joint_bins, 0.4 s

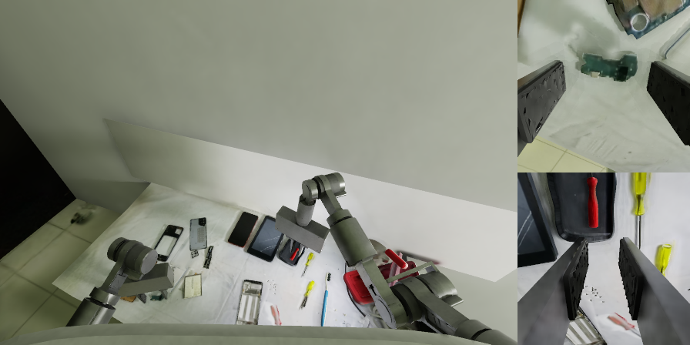R joints 141 -100 -107 -50 7 101 53, 507 -135 103, 0 0 -100, -55 -84 0, 22. L joints -88 -95 112 -104 6 104 -32, 370 346 25, 1 0 -100, 21 -98 0, 61. Torso joints 57. Base. Camera 59 -2 904, 73 1 -69, 2 -100 1

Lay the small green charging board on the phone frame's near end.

128 128 128 128 128 128 128 57 127 128 128 133 126 126 129 163 128 128 128 128
